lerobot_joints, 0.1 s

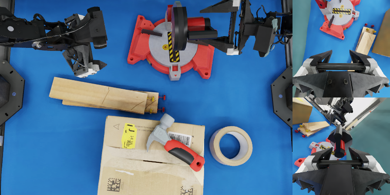R joints -54 -1 64 -56 -66 -15, 167 -147 159, 9 98 -18, 72 6 70, 63. L joints 17 -11 47 0 22 6, 104 133 115, 19 -48 -85, -97 -22 -9, 67. Camera -178 7 784, 23 0 -97, 2 -100 1
{"right_j1.pos": -53.6, "right_j2.pos": -0.9, "right_j3.pos": 63.9, "right_j4.pos": -56.5, "right_j5.pos": -66.0, "right_j6.pos": -14.7, "right_grip.pos": 93, "left_j1.pos": 17.4, "left_j2.pos": -11.1, "left_j3.pos": 47.3, "left_j4.pos": 0.1, "left_j5.pos": 21.6, "left_j6.pos": 5.5, "left_grip.pos": 99}

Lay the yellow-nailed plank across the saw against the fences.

{"right_j1.pos": -59.6, "right_j2.pos": -3.7, "right_j3.pos": 67.0, "right_j4.pos": -61.4, "right_j5.pos": -68.1, "right_j6.pos": -13.9, "right_grip.pos": 93, "left_j1.pos": 17.3, "left_j2.pos": -17.0, "left_j3.pos": 54.5, "left_j4.pos": -9.3, "left_j5.pos": 22.0, "left_j6.pos": 18.8, "left_grip.pos": 100}
